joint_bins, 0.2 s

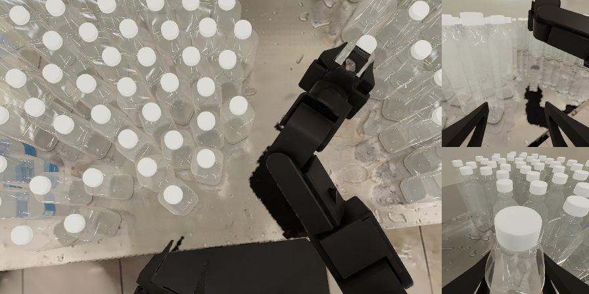R joints -23 2 27 -88 29 -63 62, 510 -227 172, 71 -64 -30, -67 -75 1, 48. L joints 3 -45 -87 125 18 55 12, 215 84 109, 85 -52 -9, -52 -85 0, 65. Camera 267 23 872, 16 -2 -99, -10 -99 0

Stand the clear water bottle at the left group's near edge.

148 145 147 84 110 146 127 94 145 132 123 127 129 107 117 179
